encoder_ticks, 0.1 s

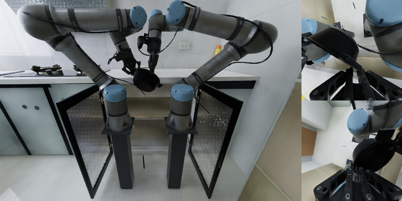R joints -9 -42 -124 -103 110 -23, 66 -17 58, -33 10 -94, 92 25 -30, 12. L joints 20 -126 121 73 91 -66, 170 85 18, 10 -34 -93, 11 94 -33, 14. Camera -559 -12 146, 93 0 -38, 0 -100 -1
1949,1572,641,875,3302,1791,12,2271,610,3426,2878,3080,1300,14

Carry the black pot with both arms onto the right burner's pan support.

1994,1542,701,864,3262,1831,0,2263,578,3376,2943,3048,1298,0
